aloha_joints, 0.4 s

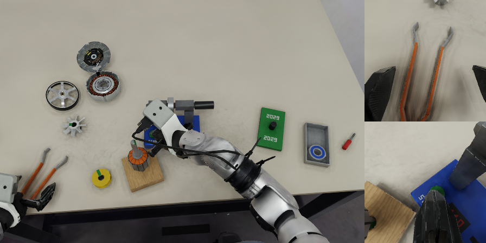R joints -46 -13 29 14 35 52 -1, 396 15 53, 64 49 -60, 61 -79 0, 0. L joints -32 70 -57 42 -71 -7 -37, 348 308 37, 75 -37 -54, -45 -89 0, 82. Camera 60 31 687, 48 -12 -87, -25 -97 0
[-0.560, 1.214, -0.990, 0.724, -1.247, -0.119, -0.644, 0.99, -0.801, -0.234, 0.511, 0.238, 0.611, 0.915, -0.023, 0.00]

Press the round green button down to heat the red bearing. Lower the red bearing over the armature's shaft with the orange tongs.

[-0.560, 1.214, -0.990, 0.724, -1.247, -0.119, -0.644, 0.99, -0.805, -0.234, 0.495, 0.245, 0.602, 0.911, -0.022, 0.00]
